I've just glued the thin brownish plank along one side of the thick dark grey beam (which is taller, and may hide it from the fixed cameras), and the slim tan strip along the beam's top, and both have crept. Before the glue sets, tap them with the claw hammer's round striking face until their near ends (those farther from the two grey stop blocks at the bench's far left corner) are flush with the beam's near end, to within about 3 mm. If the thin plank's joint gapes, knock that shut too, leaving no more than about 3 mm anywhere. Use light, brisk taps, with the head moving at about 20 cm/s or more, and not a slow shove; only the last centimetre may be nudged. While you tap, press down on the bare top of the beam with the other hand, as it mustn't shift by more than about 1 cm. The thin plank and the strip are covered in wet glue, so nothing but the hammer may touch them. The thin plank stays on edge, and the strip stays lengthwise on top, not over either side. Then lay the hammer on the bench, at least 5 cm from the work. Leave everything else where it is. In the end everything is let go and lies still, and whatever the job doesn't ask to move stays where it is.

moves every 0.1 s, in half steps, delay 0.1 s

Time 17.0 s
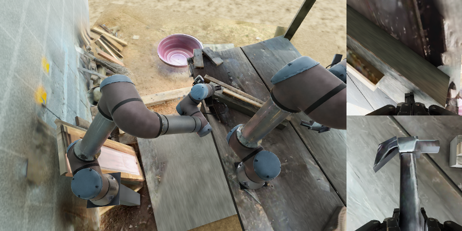C561 R695714383512599493411514544035 L555735422541571557411545509000

R400428597490454503490 L498506500
R374442616488442503490 L498506500
R357464626486434503490 L498506500
R347484631487428505490 L500506498
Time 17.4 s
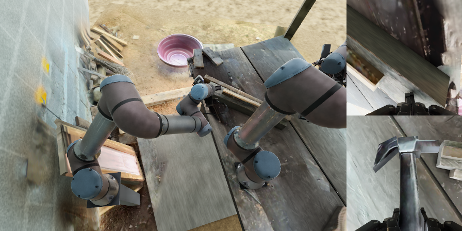C561 R685706394512599491405514528035 L555735422541571557411545509000

R341502632487426505490 L500506498
R339518632485424506490 L500506500
R337528630485424506490 L498506500
R337536628485424506490 L498506500
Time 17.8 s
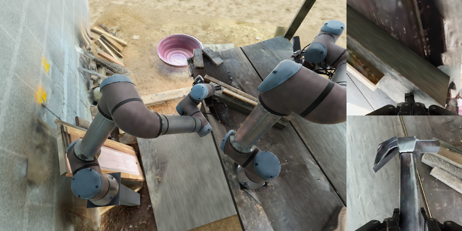C561 R666705410513599490401513497035 L555735422541571557411545509000

R337542628486426503490 L498506500
R335548626486426503490 L498506500
R335552626486426503490 L500506498
R332556625486428503490 L500506498
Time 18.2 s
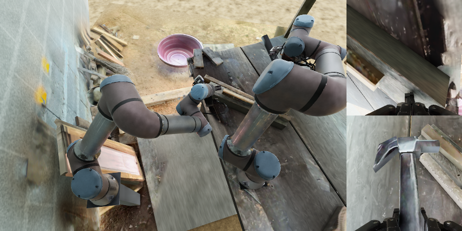C561 R646710425514598488406509466035 L555735422541571557411545509000

R332558625486430503490 L498506500
R330562623486430503490 L498506500
R328566621488432503490 L498506500
R328568619488434503490 L498506500
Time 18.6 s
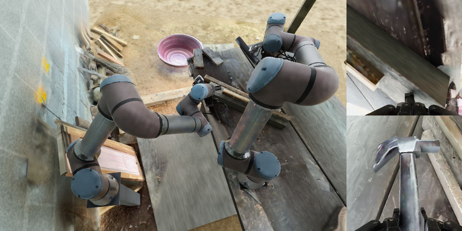C561 R626717440517598487420506440035 L555735422541571557411545509000

R325572617488440503490 L498506500
R324576617490444503490 L500506498
R332576606490454501490 L500506498
R341576595492462501490 L500506500
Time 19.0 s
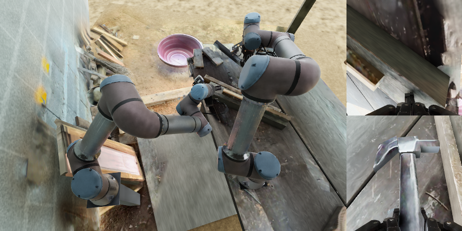C561 R605725455519597487439501421035 L555735422541571557411545509000

R373564572494474501490 L498506500
R401554553498484500490 L498506500
R437536533498492500490 L498506500
R464524520 L498506500
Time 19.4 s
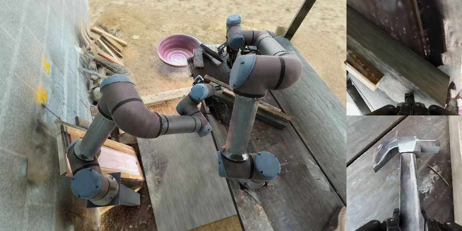C561 R589733464520597487449499414035 L555735422541571557411545509000

R481512512 L500506498
R491508507 L500506498
R496504502 L498506500
L498506500
